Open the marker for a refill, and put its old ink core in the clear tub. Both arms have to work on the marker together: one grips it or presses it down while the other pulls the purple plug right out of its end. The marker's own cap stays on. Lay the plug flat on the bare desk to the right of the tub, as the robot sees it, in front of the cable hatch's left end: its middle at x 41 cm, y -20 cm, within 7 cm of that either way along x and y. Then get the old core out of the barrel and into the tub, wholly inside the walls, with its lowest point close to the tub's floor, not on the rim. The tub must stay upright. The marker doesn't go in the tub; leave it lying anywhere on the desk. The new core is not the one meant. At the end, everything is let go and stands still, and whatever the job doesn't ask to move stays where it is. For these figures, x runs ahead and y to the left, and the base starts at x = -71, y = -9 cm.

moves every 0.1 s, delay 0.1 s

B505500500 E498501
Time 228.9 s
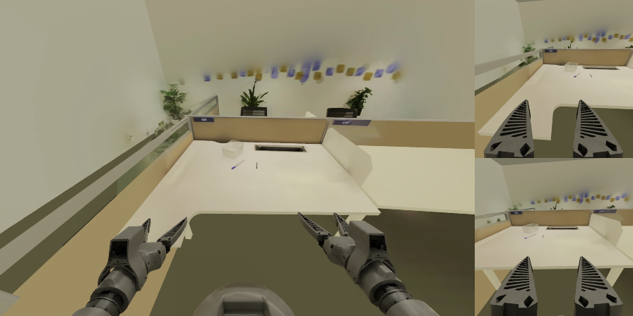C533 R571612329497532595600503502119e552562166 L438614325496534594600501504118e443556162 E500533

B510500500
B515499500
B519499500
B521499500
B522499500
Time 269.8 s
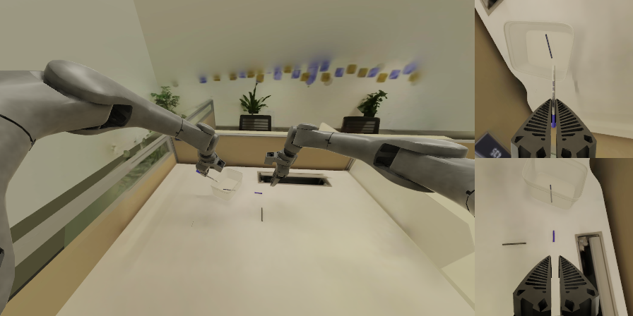C533 R551643396480597516520488597018e600553307 L453634405483591538464530411008e438503315 E500533

L486509479489495485492
L487514481488496486492
L487520482489497487492
L489531483490497489492e482526500
L491536485491498491492
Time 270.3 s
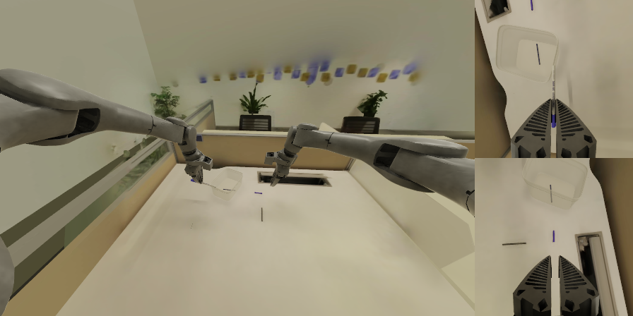C533 R551643396480597516520488597018e600553307 L449640395505598519476520405008e424507312 E500533

L491536486493499494492
L493535489494499496492
L496532491495500496492
L497530491495500497492
L498525491496500497492
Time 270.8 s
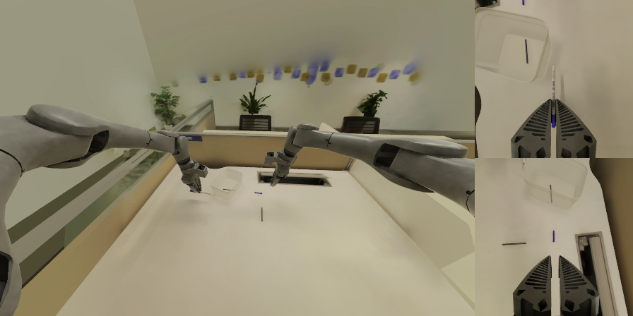C533 R551643396480597516520488597018e600553307 L445655391515598509479512403008e423519313 E500533

L500517494497500498492
L500514496
L501513497
L501513497
L501511499
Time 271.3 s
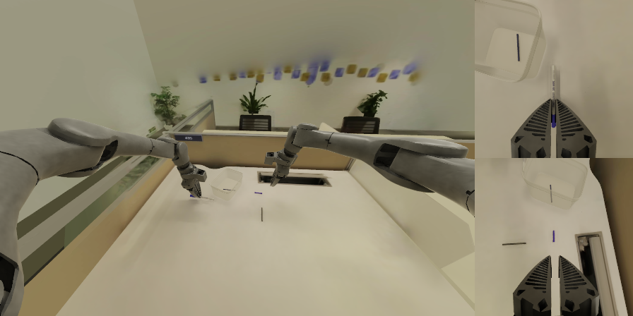C533 R551643396480597516520488597018e600553307 L445662389517598506480509402008e425525315 E500533

L501509499
L501508499
L501507499
L501507499
L500507500
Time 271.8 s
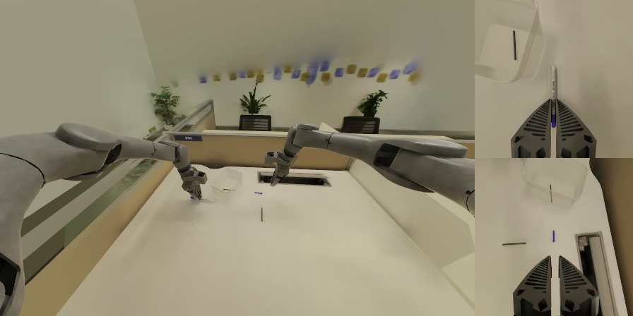C533 R551643396480597516520488597018e600553307 L445665389517598506480509402008e426528315 E500533

L500505500e499508500
L501503499
L496504496
L496503497
L497503498
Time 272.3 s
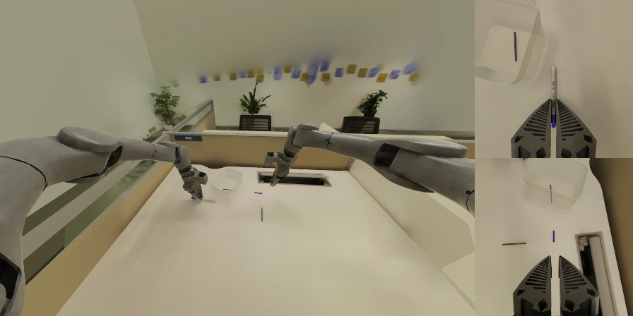C533 R551643396480597516520488597018e600553307 L446666389518598506480510402008e426529315 E500533

L497503498
L498502499
L498501500
hold
hold
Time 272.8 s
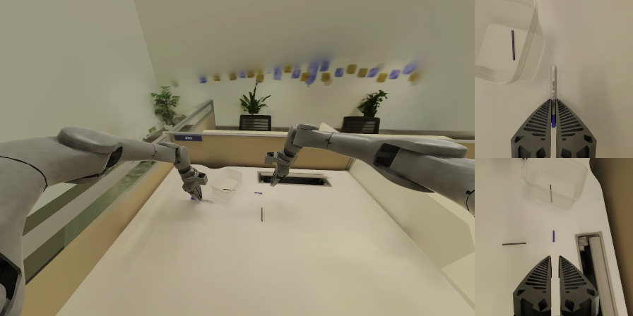C533 R551643396480597516520488597018e600553307 L445667389517598506480509402008e426529315 E500533

hold
L500500500499500500514
L500499500
L503498500500500499514
L502498500500500499505
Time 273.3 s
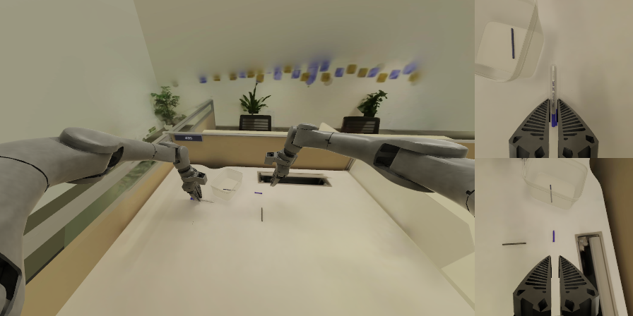C533 R551643396480597516520488597018e600553307 L445667388517598505480509402019e426529315 E500533

L501489501500500500508
L501481502500500500507
L497471498
L494465494
L489460489
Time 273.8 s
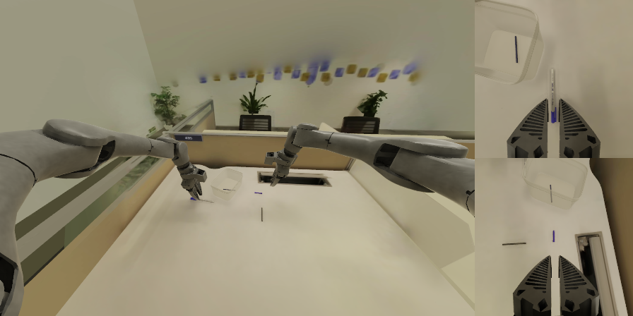C533 R551643396480597516520488597018e600553307 L445659387517598505479508403027e422524313 E500533

L486457484
L490472491e477483484
L496487501e489496493
L497499500
L498502498
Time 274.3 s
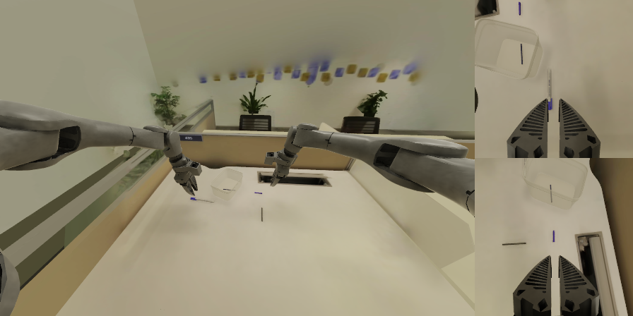C533 R551643396480597516520489597018e600553307 L442646383517598506479509403027e413514307 E500533

hold
hold
hold
hold
hold
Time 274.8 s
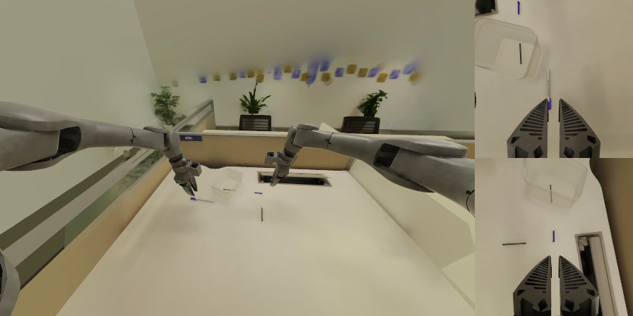C533 R551643396480597516520489597018e600553307 L442647382517598505480509402027e413515307 E500533

hold
hold
hold
hold
hold
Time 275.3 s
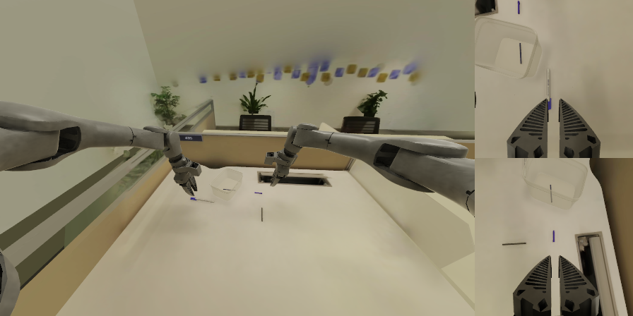C533 R551643396480597516520489597018e600553307 L442647382517598505480509402027e413515307 E500533

hold
hold
hold
hold
hold
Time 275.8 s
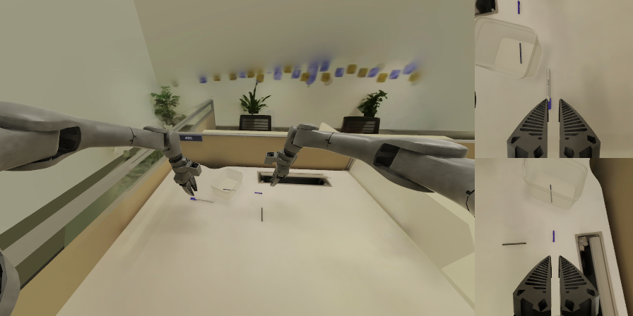C533 R551643396480597516520489597018e600553307 L442647382517598505480509402027e413515307 E500533

done
